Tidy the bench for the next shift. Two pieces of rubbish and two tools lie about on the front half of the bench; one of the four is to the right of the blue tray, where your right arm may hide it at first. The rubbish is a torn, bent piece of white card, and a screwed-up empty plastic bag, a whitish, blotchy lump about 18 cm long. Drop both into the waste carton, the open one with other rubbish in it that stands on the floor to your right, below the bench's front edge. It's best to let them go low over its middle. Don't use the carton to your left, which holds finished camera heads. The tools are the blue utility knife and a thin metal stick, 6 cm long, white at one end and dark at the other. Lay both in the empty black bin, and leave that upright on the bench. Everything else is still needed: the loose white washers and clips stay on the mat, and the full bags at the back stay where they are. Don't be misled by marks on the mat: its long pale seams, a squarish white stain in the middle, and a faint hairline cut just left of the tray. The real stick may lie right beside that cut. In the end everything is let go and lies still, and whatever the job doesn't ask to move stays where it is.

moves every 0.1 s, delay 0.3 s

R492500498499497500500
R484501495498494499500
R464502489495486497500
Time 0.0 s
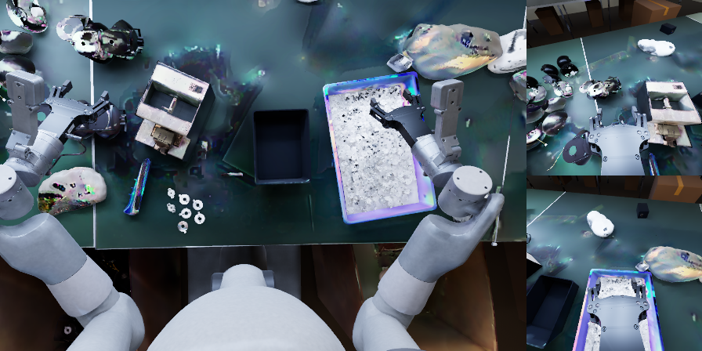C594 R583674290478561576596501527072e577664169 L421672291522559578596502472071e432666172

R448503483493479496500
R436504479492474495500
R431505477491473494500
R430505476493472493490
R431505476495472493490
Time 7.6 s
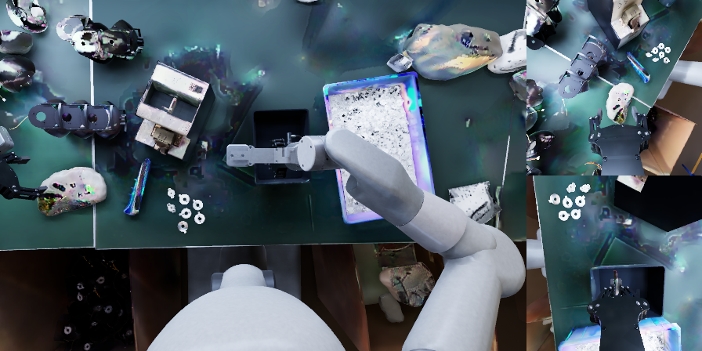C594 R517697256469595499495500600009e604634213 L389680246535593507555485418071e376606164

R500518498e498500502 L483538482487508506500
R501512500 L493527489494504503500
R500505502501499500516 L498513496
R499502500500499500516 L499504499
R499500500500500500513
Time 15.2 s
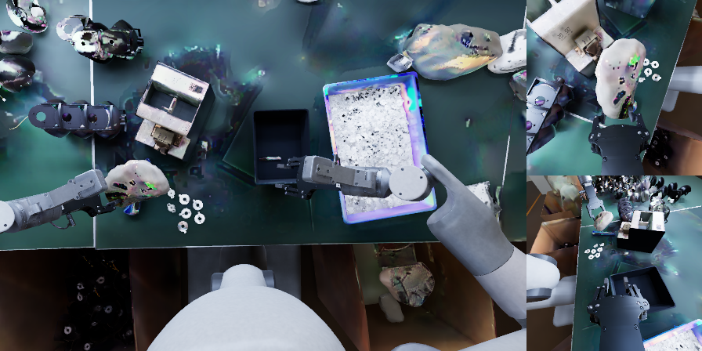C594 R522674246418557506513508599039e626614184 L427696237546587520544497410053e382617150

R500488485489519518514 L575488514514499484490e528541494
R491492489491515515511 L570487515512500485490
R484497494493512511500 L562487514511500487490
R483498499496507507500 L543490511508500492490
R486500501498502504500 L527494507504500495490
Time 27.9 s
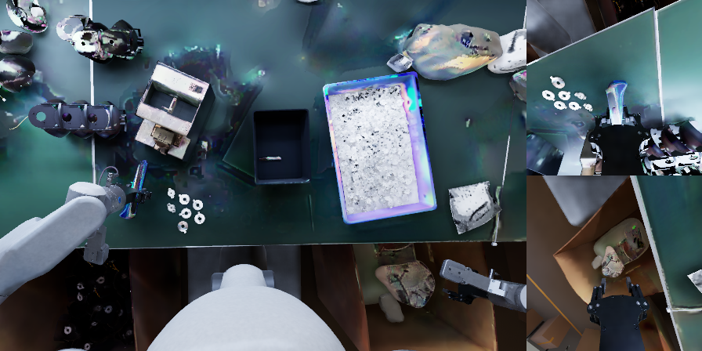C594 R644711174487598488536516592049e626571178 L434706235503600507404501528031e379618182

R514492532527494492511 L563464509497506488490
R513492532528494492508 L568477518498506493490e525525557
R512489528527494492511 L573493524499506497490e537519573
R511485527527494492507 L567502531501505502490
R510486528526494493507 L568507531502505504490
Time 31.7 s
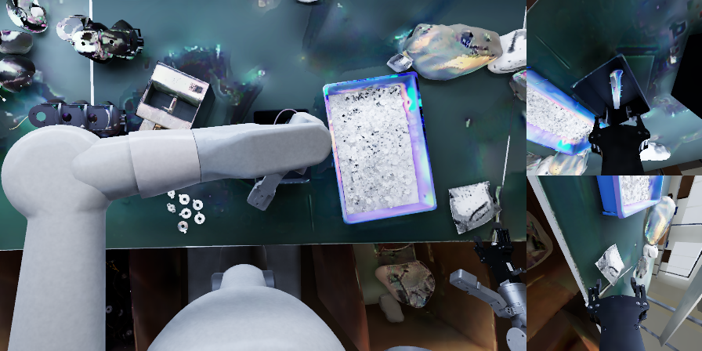C594 R660700210506563577506422563070e629584173 L526692264504600509411499545045e450606244

hold
R500505503
R500510505
R502514508
R503517510
R502515511
R501513509
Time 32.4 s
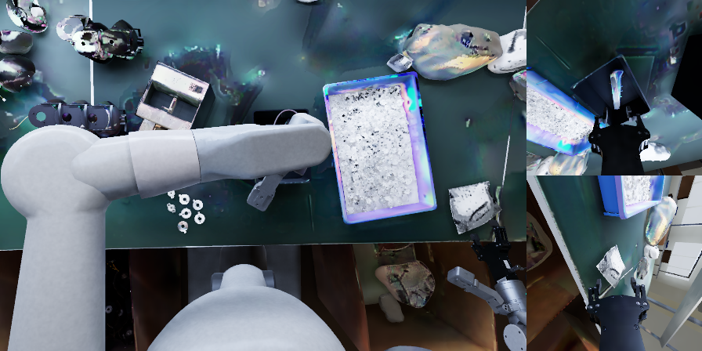C594 R659702211506563577506422563070e629586173 L526692264504600509411499545045e450606244

R502508506
R501506504
R502502502500501499460
R502500501500501499460
R501500500500500500460
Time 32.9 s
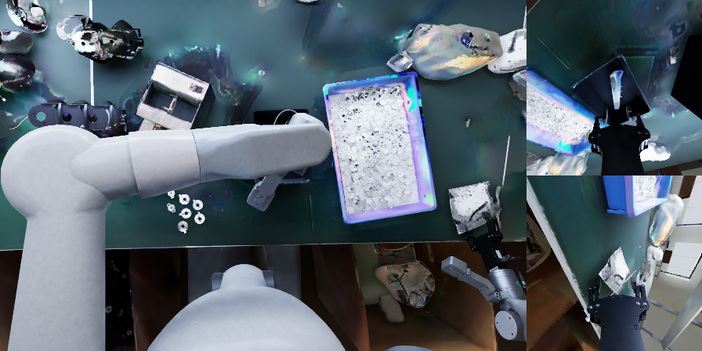C594 R660708215506563577506422563070e630591173 L526692264504600509411499545045e450606244

R502500500500500500460
R502500500500500500472
R501500500500500500488
hold
hold
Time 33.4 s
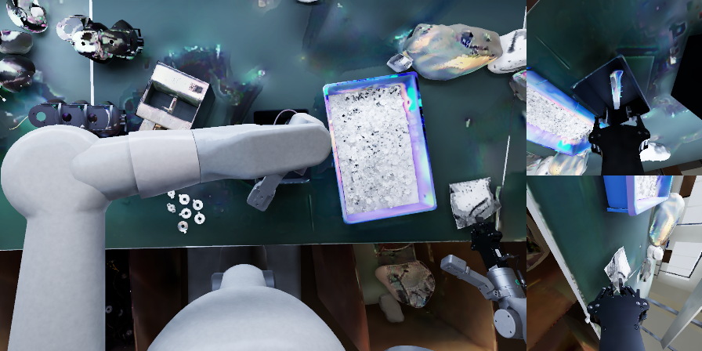C594 R660709216507563578506422563007e630592173 L526692264504600509411499545045e450606244

R500499499500500500514
R500499498500500500514
R500499498500498500523
R501499498501496500514
R503501497502492500519
R502504497503489500513
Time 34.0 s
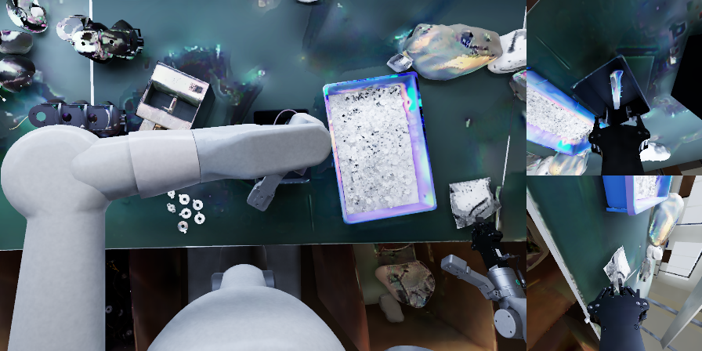C594 R660708216506562578505422562014e630593173 L526692264504600509411499545045e450606244

R503505497504488500519
R503506497503488500513
R503506497503489500513
R503505499503490500507
R500505501501494500500
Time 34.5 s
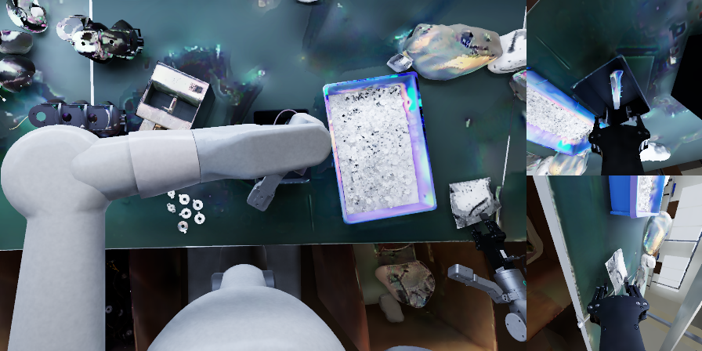C594 R661708216492557582496418557041e630600173 L526692264504600509411499545045e450606244

R499504503500497500500
R499502503
R499501505
R498500506
R498500507
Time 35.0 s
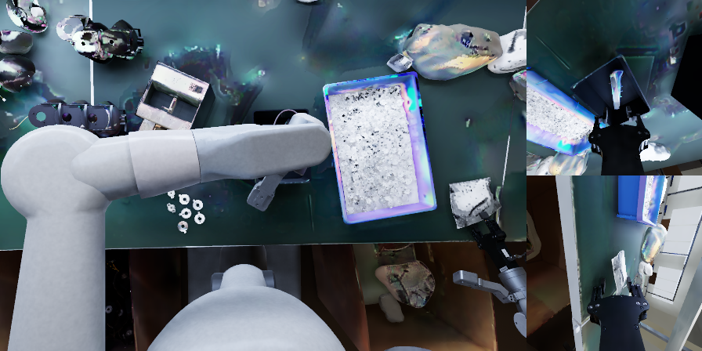C594 R662710216483555582489416554051e629609173 L526692264504600509411499545045e450606244

R500499507
R500498507
R500498506
R500499506
R500499506
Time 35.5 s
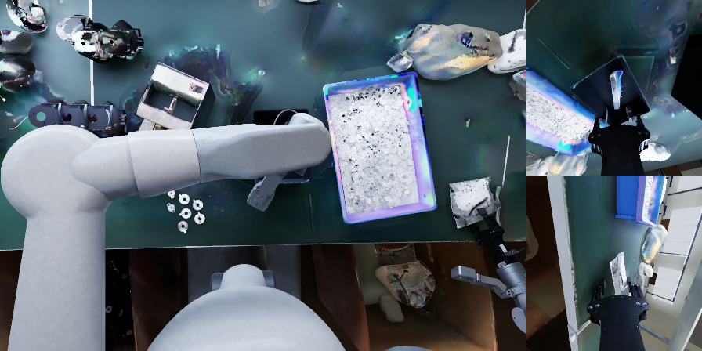C594 R661711219482555582489416554051e629609174 L526692264504600509411499545045e450606244

R500499506
R500499506
R500499505
R500499503e500498495
Re500498495
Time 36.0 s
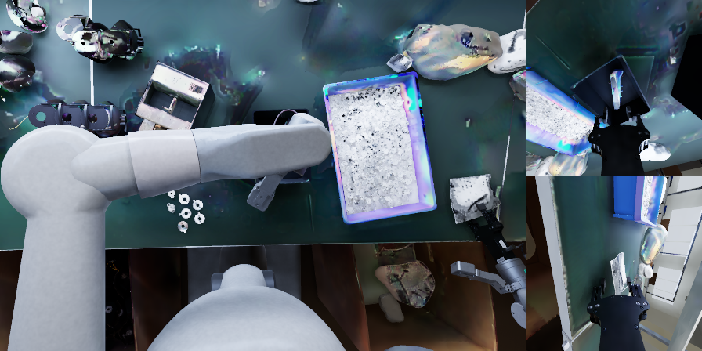C594 R660711222482555582489416554051e629608174 L526692264504600509411499545045e450606244

R502500495
R501500495
hold
hold
hold
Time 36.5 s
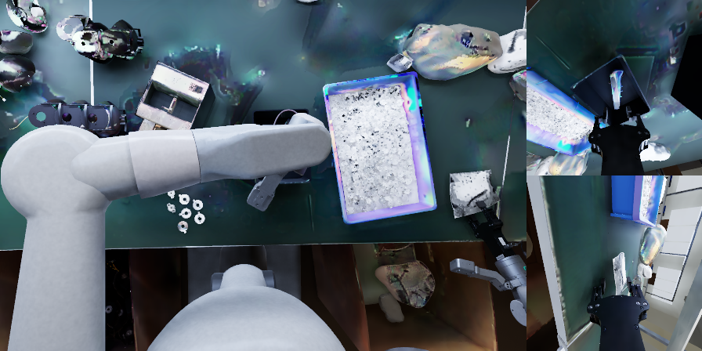C594 R660711223482555582489416553051e629608173 L526692264504600509411499545045e450606244

hold
hold
R498501499498499499500
R497502497496497498500
R493501498492496497500
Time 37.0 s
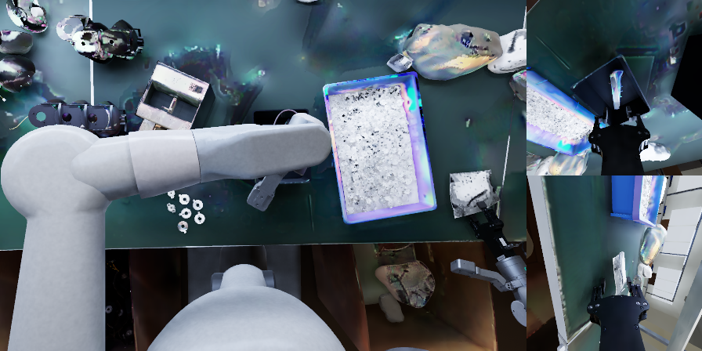C594 R660710223482555582489416553051e629607173 L526692264504600509411499545045e450606244

R489502499489496496500
R487501499489496497495
R487501500491497499495
R490501502493498499500
R494500503496498499500
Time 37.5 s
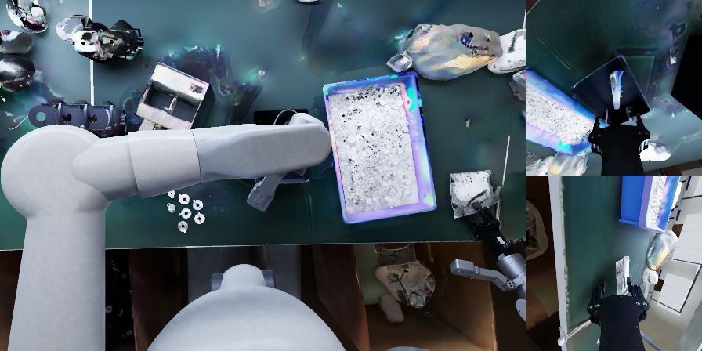C594 R658711222481566573482425563050e630600174 L526692264504600509411499545045e450606244

R495499504
R495500504498499499500
R495500504
R495499505499500499500
R496500505
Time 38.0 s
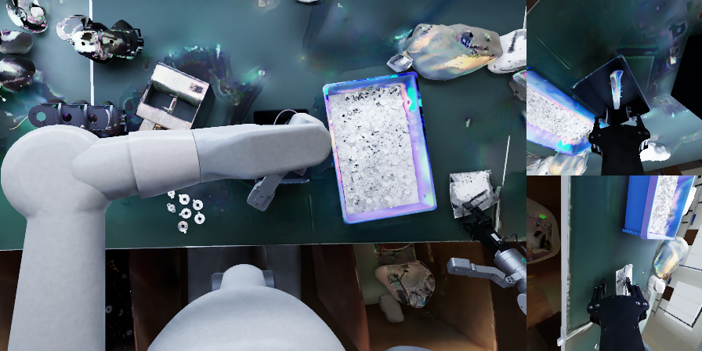C594 R653712222480573566479431570046e630593174 L526692264504600509411499545045e450606244

R498500504499500500494
R500499502500500500494
R500499502500500500489
R500500501500500500489
R501501500500500500489
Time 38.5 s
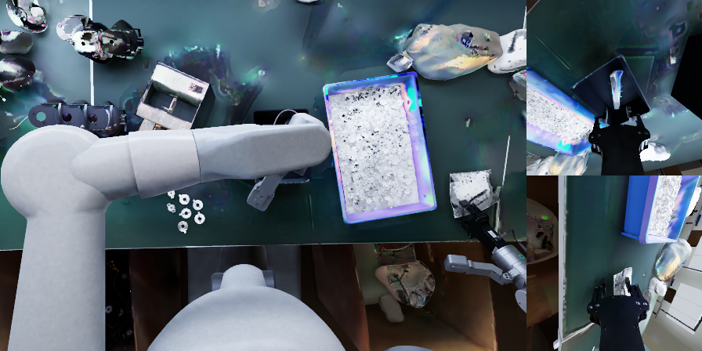C594 R652712223480575564478433571045e630591174 L526692264504600509411499545045e450606244

R501501500500500500489
R500501499500500500494
R499501499500500500494
R499501499500500500494
R499495499500500500504
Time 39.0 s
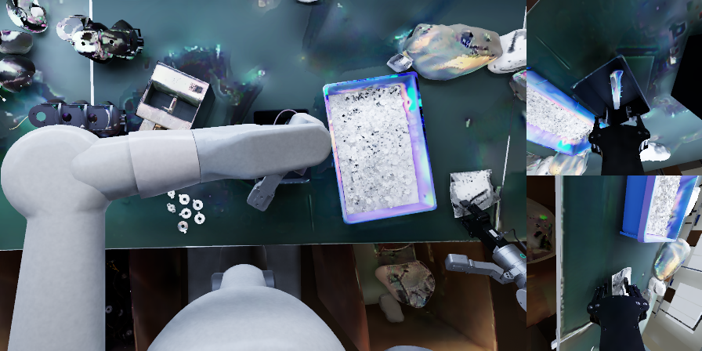C594 R652712224480574564478433571038e630591174 L526692264504600509411499545045e450606244

R500489499
R500476500
R501466501500500500504
R502457495499502500500
R502452489498503500504
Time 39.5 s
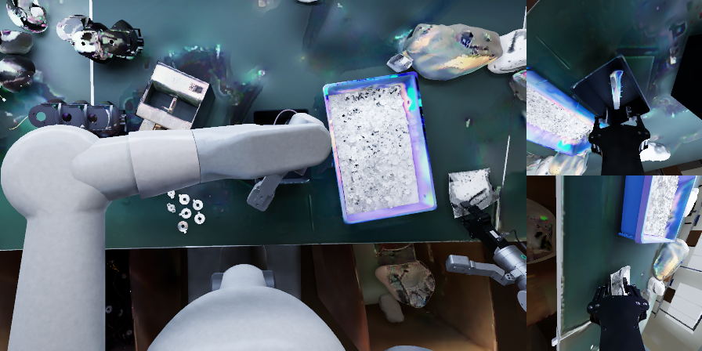C594 R651709223480574564478433571033e629588174 L526692264504600509411499545045e450606244

R503468466494508502504
R503485447491513504500
R498501431488516505504
R497506428487517505500
R490507428486517506504
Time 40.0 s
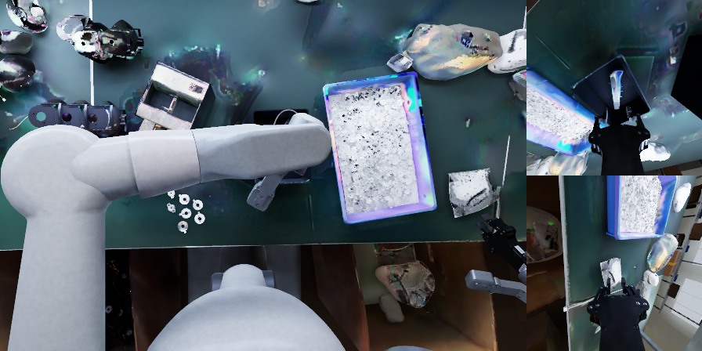C594 R652693214484577561485437576024e626571173 L526692264504600509411499545045e450606244

R486504430486518507504
R481519442486515509500
R479536452487512510504e510529505
R476554464489509511500e513546500
R475563466489508512504
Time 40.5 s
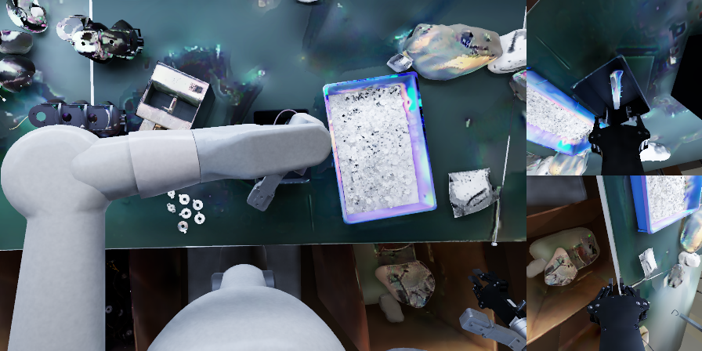C594 R648697180491589545517456588016e625570175 L526692264504600509411499545045e450606244

R476567474491507511504
R478568478493506510500
R484564488496503507504
R490560495498501503500
R495542501500501501504
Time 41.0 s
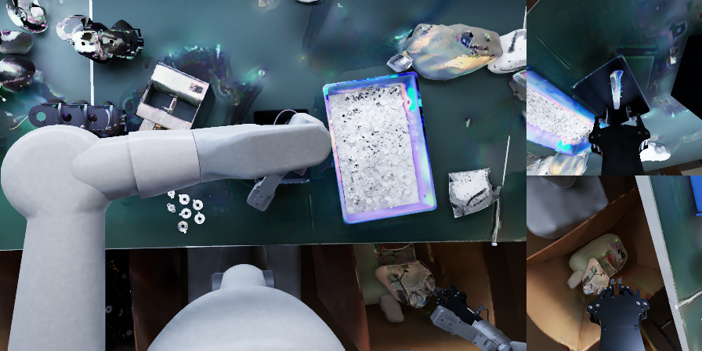C594 R639724162481594529537479591007e630591174 L526692264504600509411499545045e450606244

R495527503501500501504
R499511503501500501540
R499504503501501501540
R501500502501501500540
R500500502501500500538
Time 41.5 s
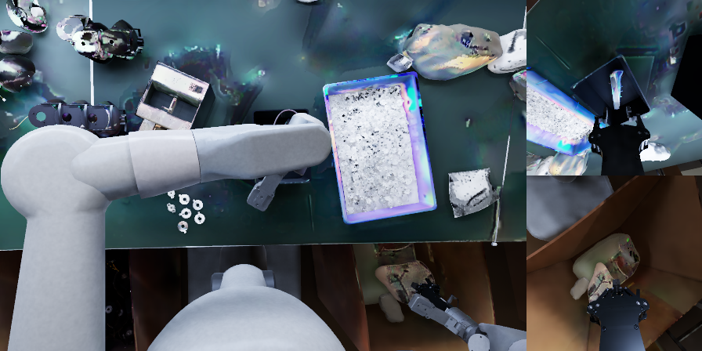C594 R636745159478594526539484591000e628612170 L526692264504600509411499545045e450606244

R499500502500500500526
R499500501500500500513
hold
R502499502
hold
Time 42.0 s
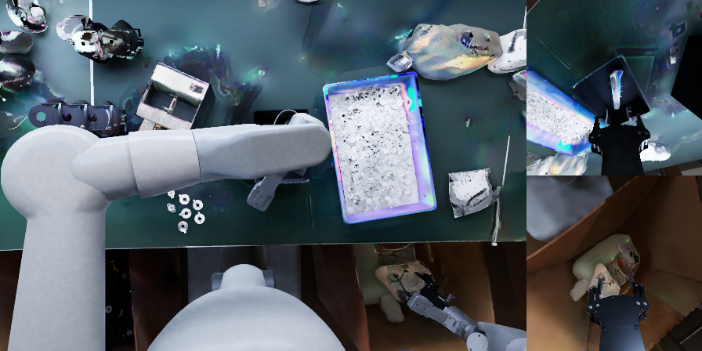C594 R635746159477594527539484591065e627614169 L526692264504600509411499545045e450606244

hold
hold
hold
R500489500
R500479500
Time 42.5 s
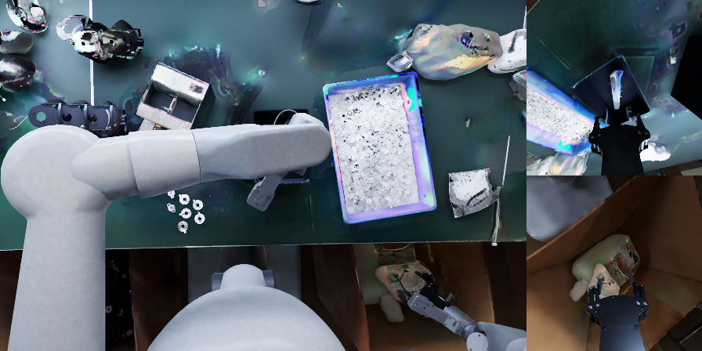C594 R635746160477594527539483590066e628612170 L526692264504600509411499545045e450606244

R502462500
R502451500
R504456499
R503467499
R501483498
R501494498
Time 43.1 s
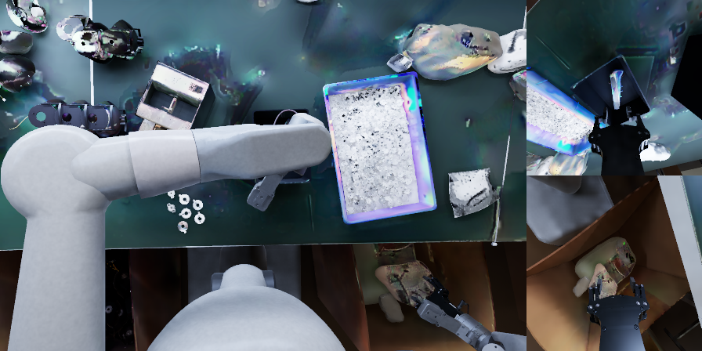C594 R635731160477593528539483590066e630600172 L526692264504600509411499545045e450606244

R499500498
R499500498
R500500498
R500500498
hold
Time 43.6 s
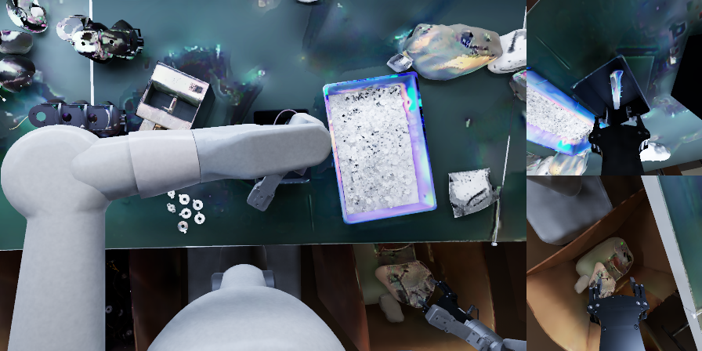C594 R635725160477593527539483590066e630593173 L526692264504600509411499545045e450606244

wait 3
R500492500
R500484500
R506471519507504493500
R511463539515507487500
R514464558521509482495
R516470569524511478495
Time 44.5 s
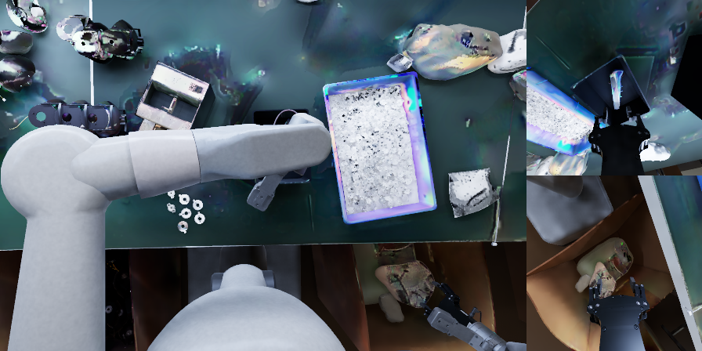C594 R635722160477593527539483591066e630590174 L526692264504600509411499545045e450606244

R513477575526512477492
R511482576526511477494
R506496575525511478491
R503508573523511479494
R503515560514507489494
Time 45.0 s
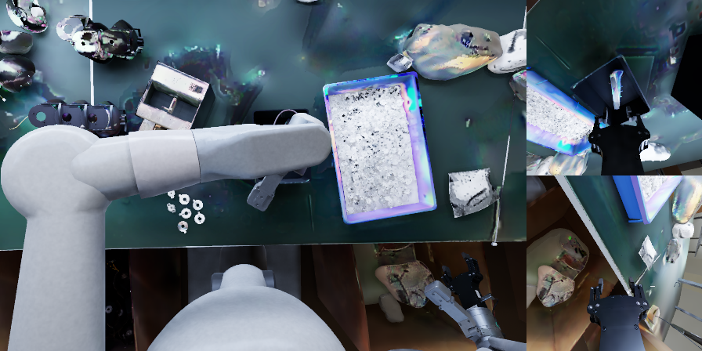C594 R645706191521575563537434566060e628581175 L526692264504600509411499545045e450606244

R508516547506502497500
R515508531
R511504522
R507501515
R505500512
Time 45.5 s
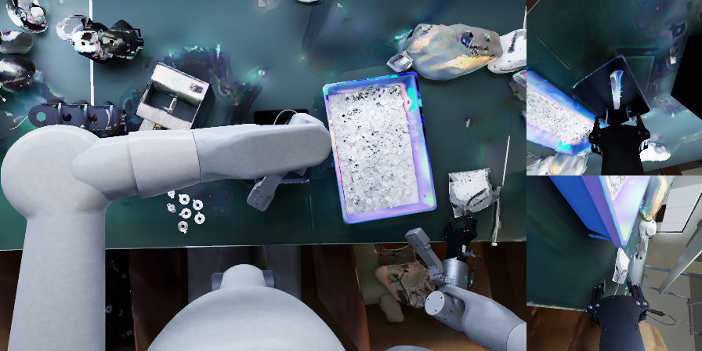C594 R650709219544549575524413543051e630596174 L526692264504600509411499545045e450606244

R504501509
R503501508
R501501506
R500500504
R500500502
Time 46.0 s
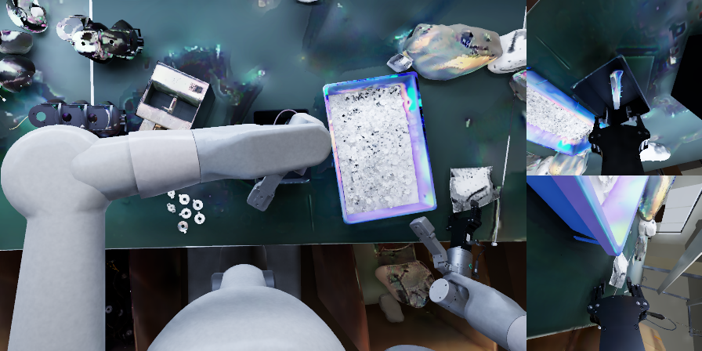C594 R653710225545549575523413543051e630598174 L526692264504600509411499545045e450606244

hold
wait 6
R496494494
R492487488
R494478488498503503500
R497472492496506505500
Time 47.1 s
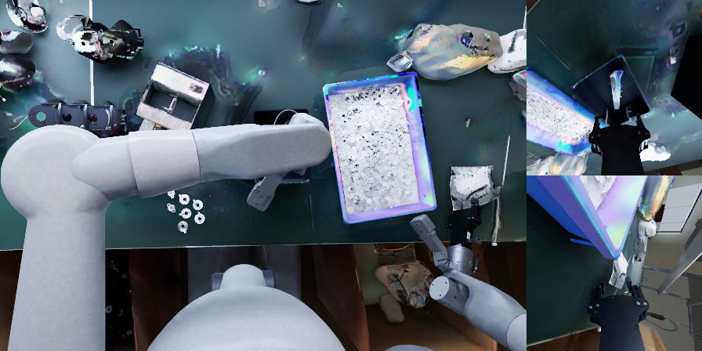C594 R653710226545548575524412542051e630597174 L526692264504600509411499545045e450606244

R506473511493511510500
R512479526490515515500
R515482539492517517500
R516487541492518517500
R513492541492519519500
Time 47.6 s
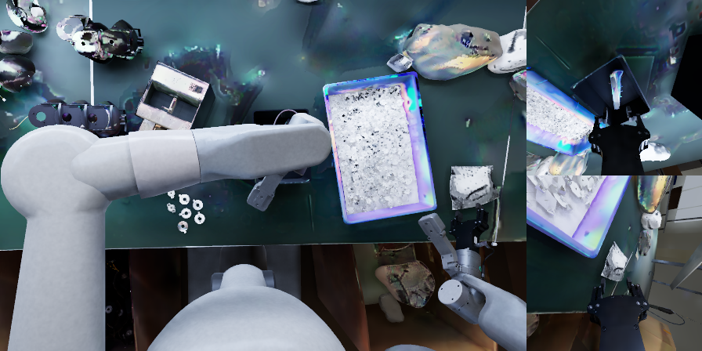C594 R651702224546562564541422546051e629584172 L526692264504600509411499545045e450606244

R513493541493520521500
R511499542494521524500
R509504543495522526500
R506509540495523527500
R504512537496523527500
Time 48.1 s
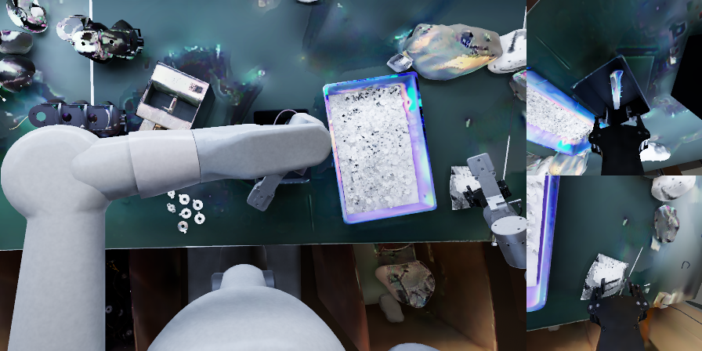C594 R657700241535587535581453536051e628580170 L526692264504600509411499545045e450606244

R502519529497518521500
R501524523498514516500
R498526512499507509500
R498525506501503502500
R500520498
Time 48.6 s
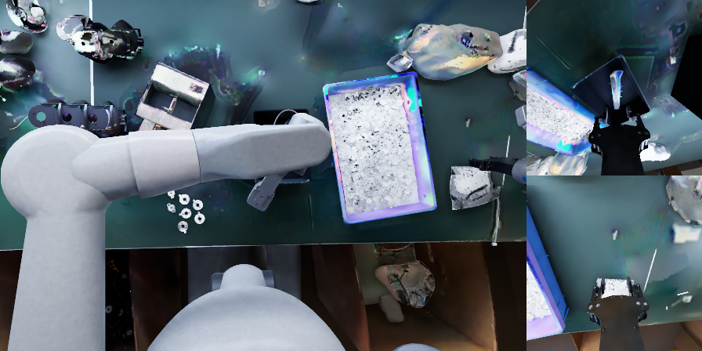C594 R660705256506598519599492507051e629601179 L526692264504600509411499545045e450606244

R500517495
R500510491
R499505488
R500501477
R500500470
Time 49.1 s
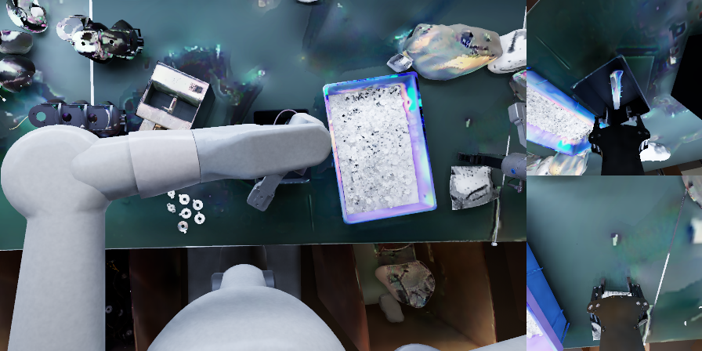C594 R660715259500598519600500500051e627610184 L526692264504600509411499545045e450606244

R501500462
R501501460
R501501458
R500501459
R500501459
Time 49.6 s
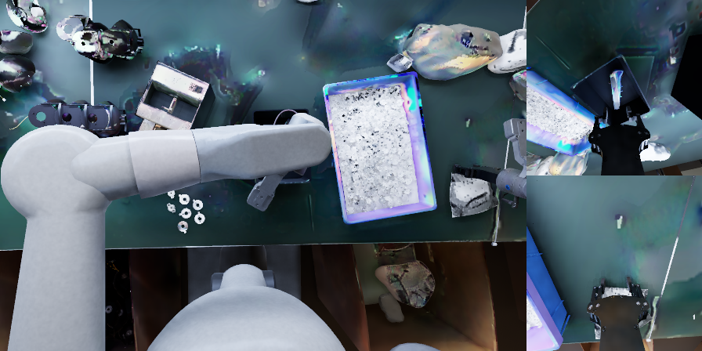C594 R657716249499598520600501500051e629603178 L526692264504600509411499545045e450606244

R500500460
R500500461
R500500463
R500500471
R501499479
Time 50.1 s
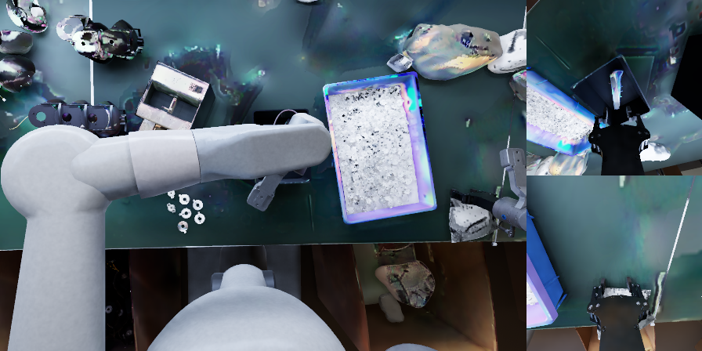C594 R656716234500598520600500500051e630591174 L526692264504600509411499545045e450606244

R501499489e499492504
R502500494e499495505
R502501494
R502501494
R502499498
